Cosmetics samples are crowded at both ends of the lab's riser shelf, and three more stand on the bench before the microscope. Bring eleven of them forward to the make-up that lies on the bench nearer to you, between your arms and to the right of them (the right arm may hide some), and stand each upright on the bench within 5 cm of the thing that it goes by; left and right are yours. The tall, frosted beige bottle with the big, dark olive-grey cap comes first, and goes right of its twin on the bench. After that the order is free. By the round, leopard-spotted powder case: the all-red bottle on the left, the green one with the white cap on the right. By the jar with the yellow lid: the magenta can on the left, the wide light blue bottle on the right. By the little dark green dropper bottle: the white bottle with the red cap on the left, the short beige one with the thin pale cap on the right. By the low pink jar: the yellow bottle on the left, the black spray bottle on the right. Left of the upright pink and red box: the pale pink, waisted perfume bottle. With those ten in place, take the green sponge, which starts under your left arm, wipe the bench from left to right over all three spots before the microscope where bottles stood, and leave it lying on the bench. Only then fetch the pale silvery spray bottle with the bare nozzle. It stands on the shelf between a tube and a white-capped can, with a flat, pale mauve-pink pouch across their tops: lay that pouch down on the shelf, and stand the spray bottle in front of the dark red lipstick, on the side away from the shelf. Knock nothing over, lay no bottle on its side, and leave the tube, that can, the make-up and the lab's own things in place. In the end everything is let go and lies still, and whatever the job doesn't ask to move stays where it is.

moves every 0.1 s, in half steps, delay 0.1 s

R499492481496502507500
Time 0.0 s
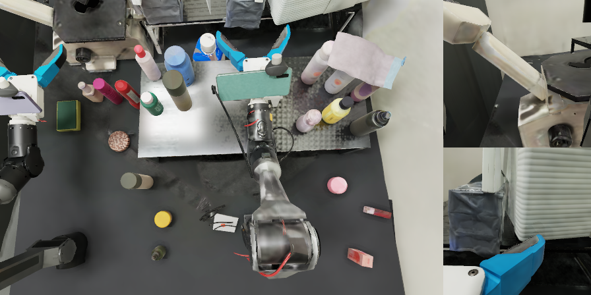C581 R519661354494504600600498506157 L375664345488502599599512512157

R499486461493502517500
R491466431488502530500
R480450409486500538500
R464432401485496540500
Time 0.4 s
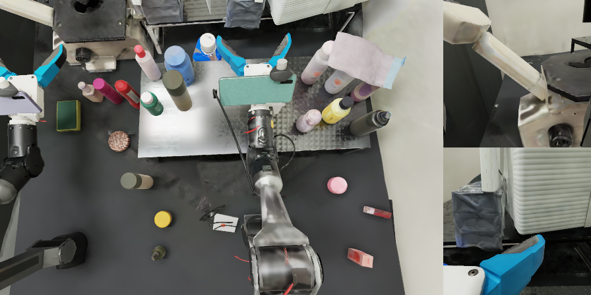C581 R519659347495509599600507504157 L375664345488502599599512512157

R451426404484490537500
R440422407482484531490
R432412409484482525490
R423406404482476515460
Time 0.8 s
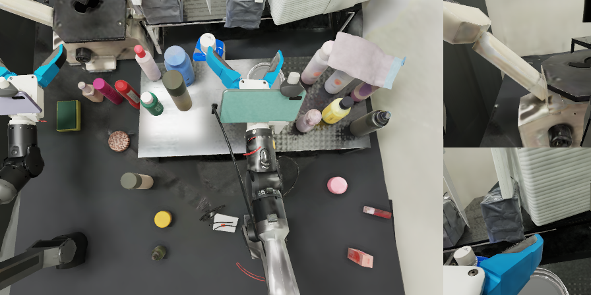C581 R512648332488517598596527507150 L375664345488502599599512512157

R419406399481472505463
R414422392479466493460
R411436385478460483462
R414468392476458473470
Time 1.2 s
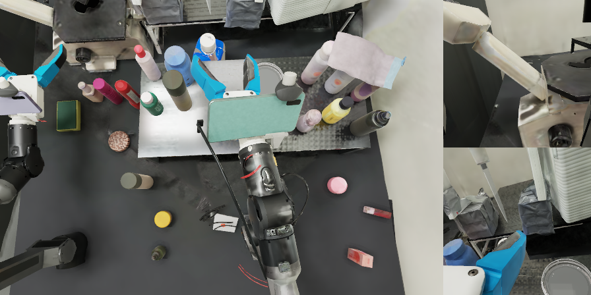C581 R499633317473527592594530518095 L375664345488502599599512512157

R422492401476456466487
R436524423473456457500
R447546440471456449500
R456564468468462450500
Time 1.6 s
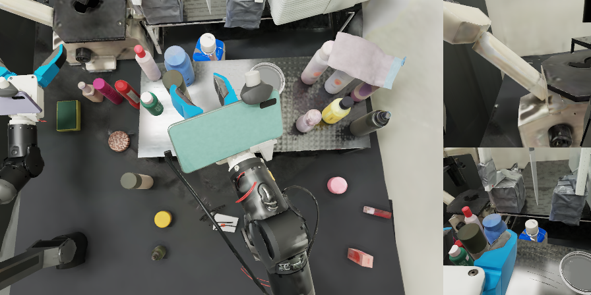C581 R486630301459545579591517538074 L375664345488502599599512512157

R467572486469468453500
R483560506476478461500
R489550515481482469500
R496526511490488481500
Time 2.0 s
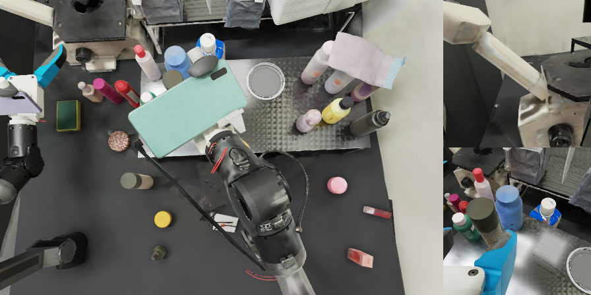C581 R480642300459568561585505552074 L375664345488502599599512512157

R501506507497494489500
R502496501
R504494500
R504494500
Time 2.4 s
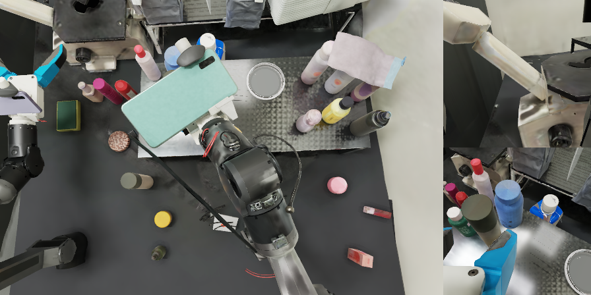C581 R479644301460572557583502555074 L375664345488502599599512512157

R504496500
R503496502
hold
hold
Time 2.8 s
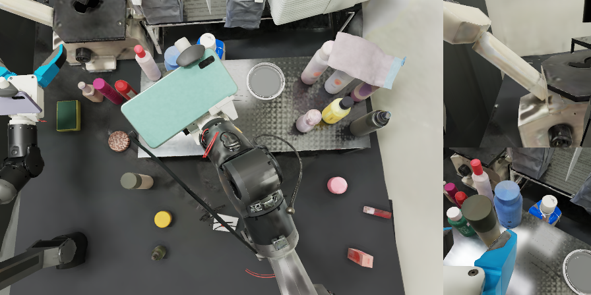C581 R480644301461572557583501555074 L375664345488502599599512512157

hold
hold
R492512509
R485522519
R478536531
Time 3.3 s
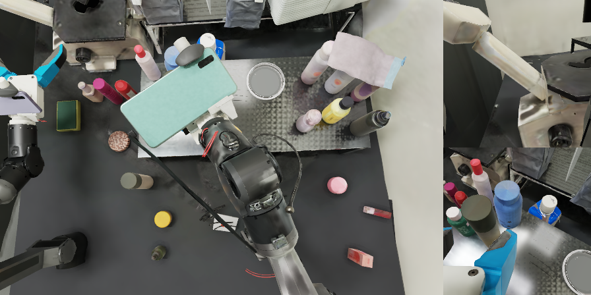C581 R479644301461572557583500556074 L375664345488502599599512512157

R472546542
R472548542
R473546540
R480534532
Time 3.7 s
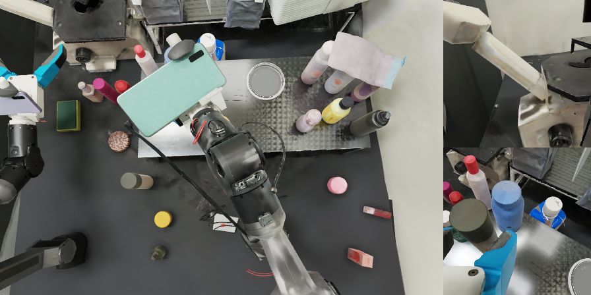C581 R476651306462573557583500556074 L375664345488502599599512512157

R485524526
R491512516
R495504509
R498502503503500504492
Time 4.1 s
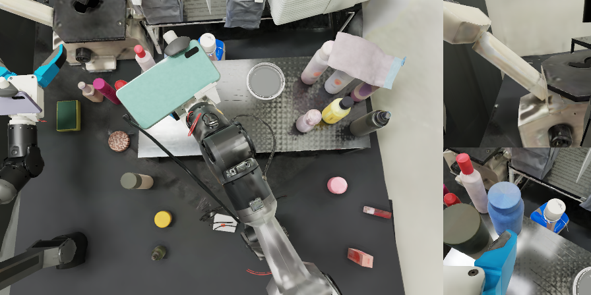C581 R474655310462573557583500556074 L375664345488502599599512512157

R498502503503500504492
R497502501501500503485
R497498501501500503488
R497496501501500503494
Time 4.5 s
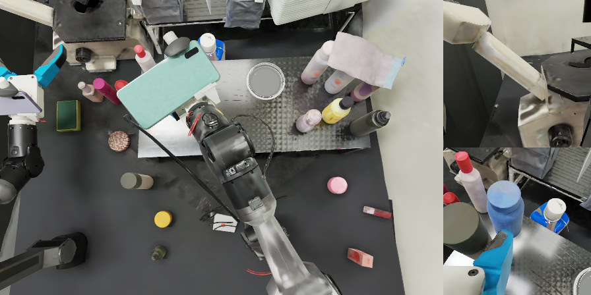C581 R474655310462573557583500556059 L375664345488502599599512512157

R497496501
hold
hold
R501498498502500501492
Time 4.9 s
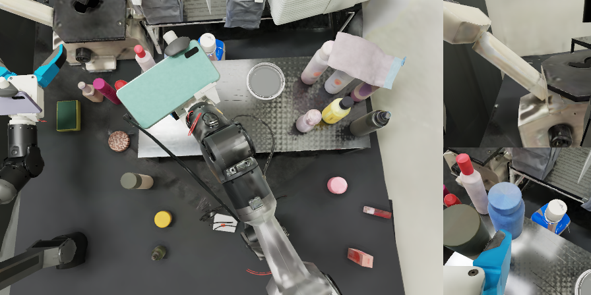C581 R473655310461572557583501556056 L375664345488502599599512512157

R502496497502500501492
R501490498500500500485
R501484498500500500485
R501472498500500500485
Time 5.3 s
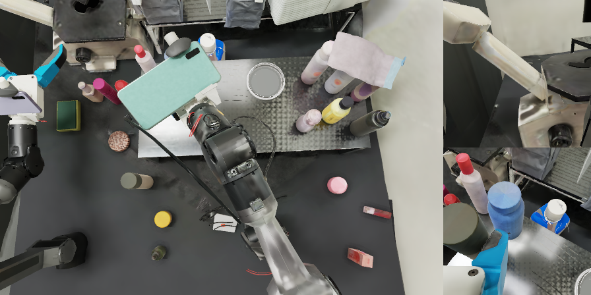C581 R473655310461572557583501556043 L375664345488502599599512512157

R500460500500500500492
R497462505502500501492
R497466510505502503492
R496472511505502503490
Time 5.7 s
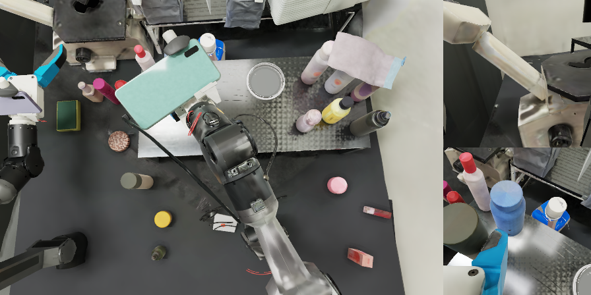C581 R474653308461574555583501556043 L375664345488502599599512512157

R496476511505502503490
R496476511506500501490
R496476511506500501490
R497480510
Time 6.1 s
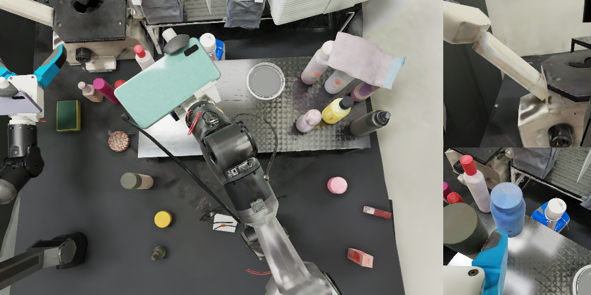C581 R474652309461574555583501556043 L375664345488502599599512512157

R497486505
R498494503
hold
hold
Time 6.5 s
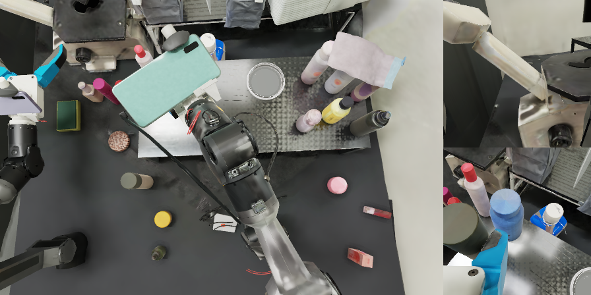C581 R474650310461573557583501556043 L375664345488502599599512512157

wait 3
R496492479502496501490
R491486456502492501490
R484482411502484501490
R481484370501476503490
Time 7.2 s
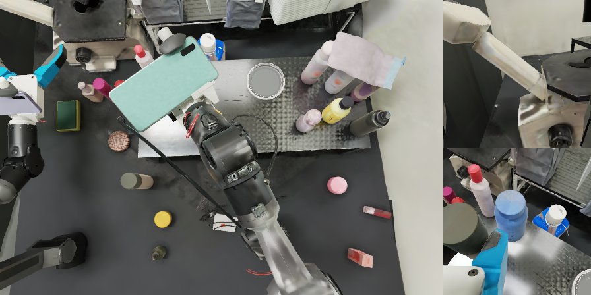C581 R472649307459572557581500558043 L375664345488502599599512512157

R477498340498468503490
R477508329495464504490
R475528337494464503490
R477540349493464505490
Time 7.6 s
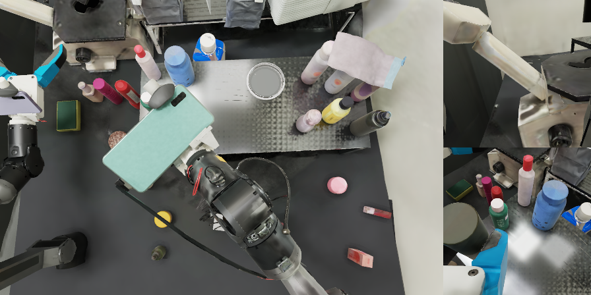C581 R467646283448570549569501572043 L375664345488502599599512512157

R479564378493468501490
R482582402495470497490
R471612426498470495490
R463632443503470495490
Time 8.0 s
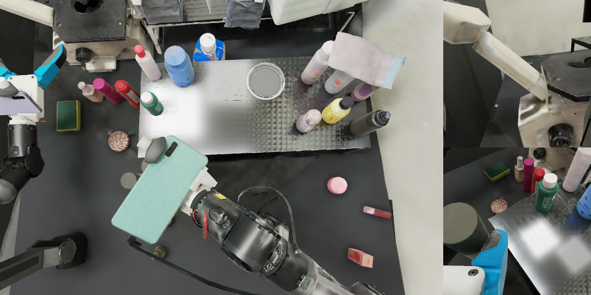C581 R463656262439571535554504584043 L375664345488502599599512512157

R458640460505474496490
R457638471505478498490
R459612486506486501490
R464592496505490503490
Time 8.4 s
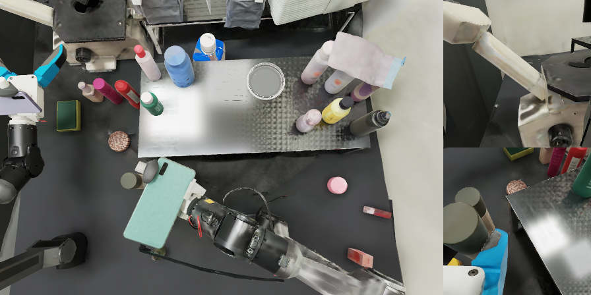C581 R458679255437573526541503591043 L375664345488502599599512512157

R472570500505494503490
R480554503
R487542502
R493534501
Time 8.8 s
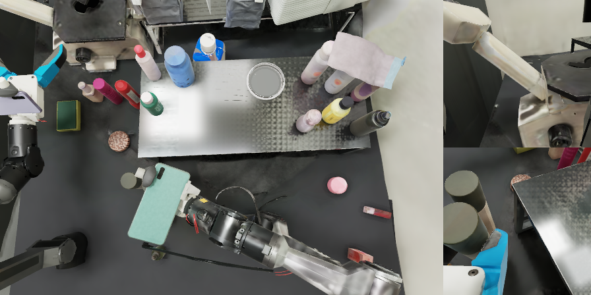C581 R454691255436572526538501592043 L375664345488502599599512512157

R496526500
R500522500
R503516499499500497531
R503510499499500497531
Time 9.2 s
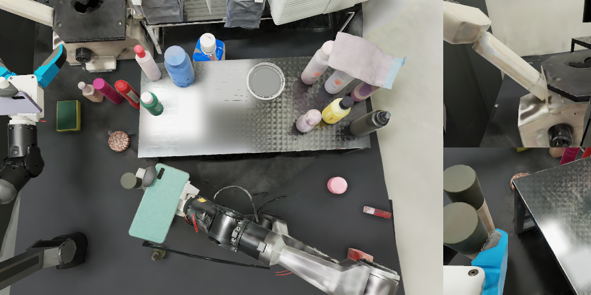C581 R452693255435571526538501592047 L375664345488502599599512512157

R505510498499500497521
R511518497498500495500
R515522494498500492500
R515524494498500492500
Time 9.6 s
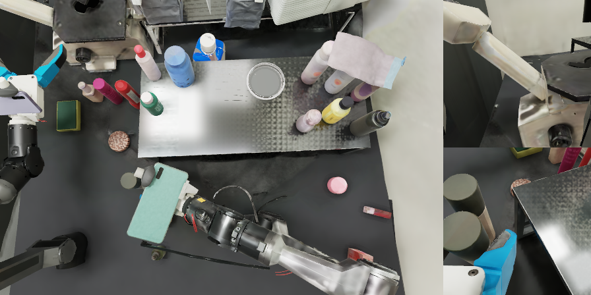C581 R451691256433570527538501592072 L375664345488502599599512512157

R515524494498500492500
R515524494498500492500
R515522494497500494500
R514520496497500494500
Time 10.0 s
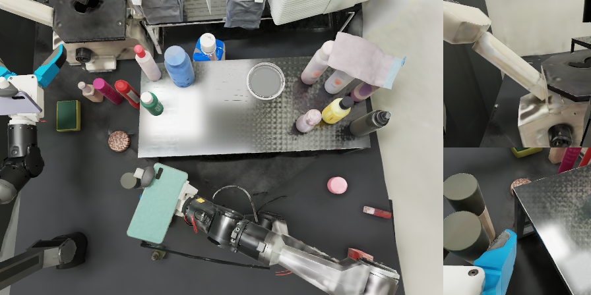C581 R451692256434570527538500592072 L375664345488502599599512512157

R511518497
R506512497
R503506499
hold
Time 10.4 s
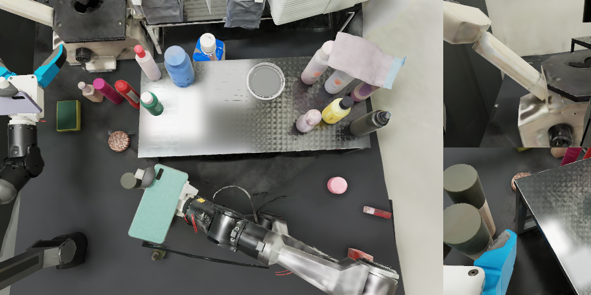C581 R452694255435572526537500593072 L375664345488502599599512512157

hold
hold
R513488493
R526476490499500497500
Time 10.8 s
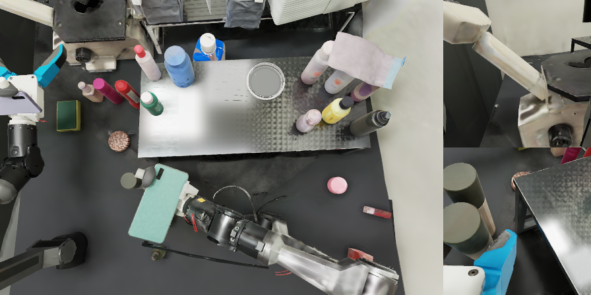C581 R453694255436572526538500593072 L375664345488502599599512512157

R549454482500498496500
R560432479501496494500
R569408488506498494500
R573400497507500492500
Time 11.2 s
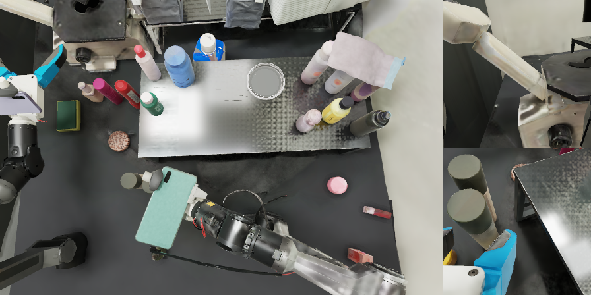C581 R461689252439575525537500593072 L375664345488502599599512512157

R569394528509508492500
R567394552512514491500
R554394583512524491511
R545398608512532491511
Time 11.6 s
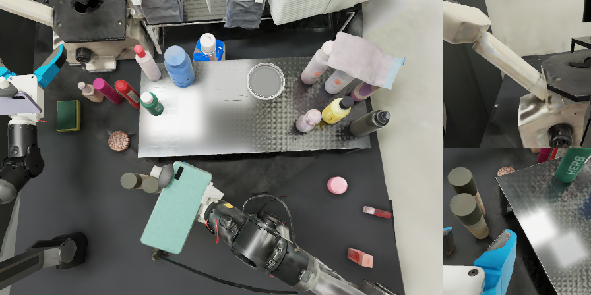C581 R472672257445577532543494590075 L375664345488502599599512512157

R535410630508538493519
R531420644505540496515
R527428651504538500515
R520430649503534504508
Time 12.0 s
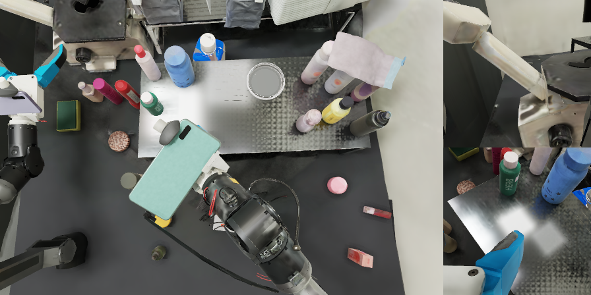C581 R478658278456578546562489578098 L375664345488502599599512512157

R513436648502530508500
R511440651503528511500
R504452635502522513500
R497464624501516514500
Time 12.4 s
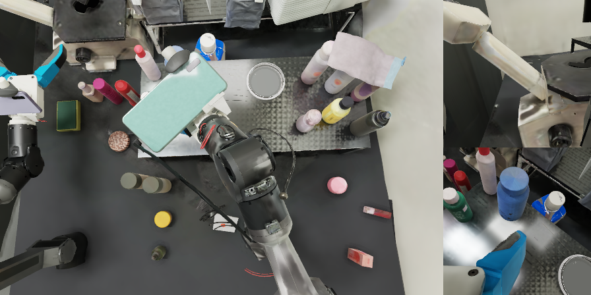C581 R481651303463577552576493565103 L375664345488502599599512512157

R489482597498506512500
R482492577496502511500
R483492546498498508500
R488490521
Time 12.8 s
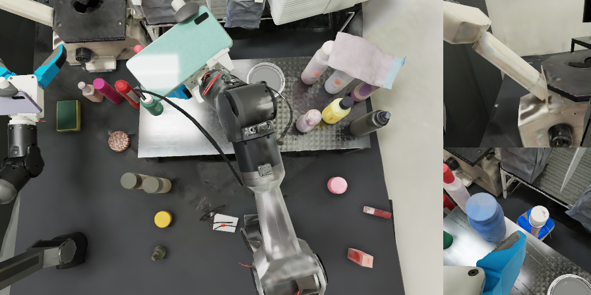C581 R480651318462577550580500560103 L375664345488502599599512512157

R494486506
R497484501
R497484501
R497486501
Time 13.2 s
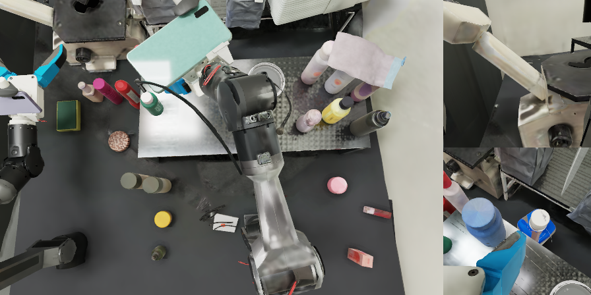C581 R479651320460577550579502561103 L375664345488502599599512512157

R497488501
R497492501
R498494499
hold
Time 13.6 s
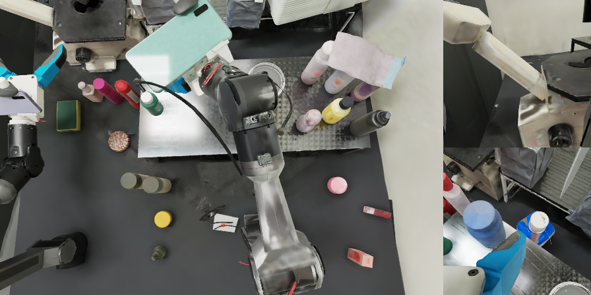C581 R479649320460577550579501561103 L375664345488502599599512512157

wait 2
R492510509
R485522519
R476538530
R470552541
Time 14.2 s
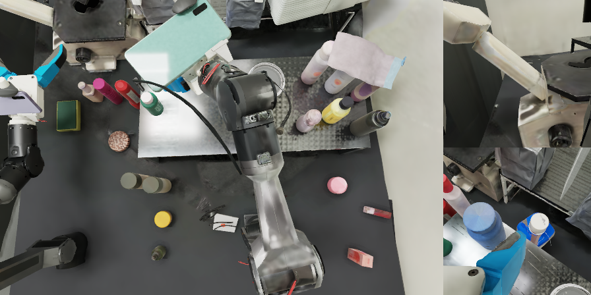C581 R478650321460576551579501561103 L375664345488502599599512512157

R474558543
R479556541
R488544534
R492534526
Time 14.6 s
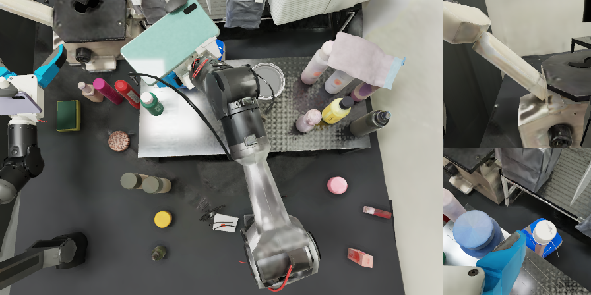C581 R473658326459576550579502562103 L375664345488502599599512512157

R497522517504502497492
R502514513504502497492
R504510509501502498485
R505506507501502498485
